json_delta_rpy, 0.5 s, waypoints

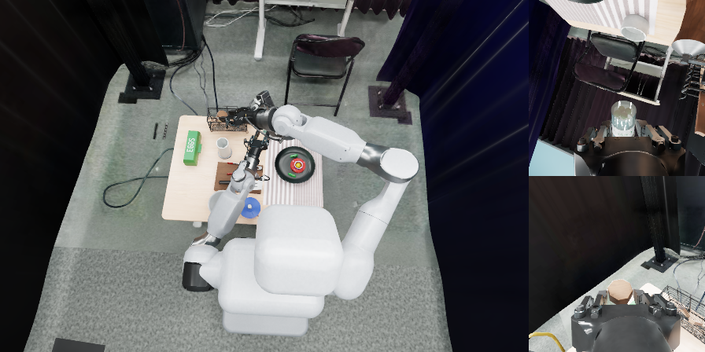R 556 209 447, 33 80 -50, 79 -52 -33, 40. L 638 51 230, 96 -26 -13, 20 92 -33, 38. Camera -21 28 1351, 35 1 -94, 5 -100 1

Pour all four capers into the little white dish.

{"right": {"position": {"x": 0.5, "y": 0.0, "z": 0.5}, "rotation": {"roll": 0.0, "pitch": -0.2, "yaw": 0.0}, "grip": 0.00}, "left": {"position": {"x": 19.5, "y": -35.0, "z": -69.9}, "rotation": {"roll": 0.0, "pitch": 0.3, "yaw": -0.2}, "grip": 0.00}}
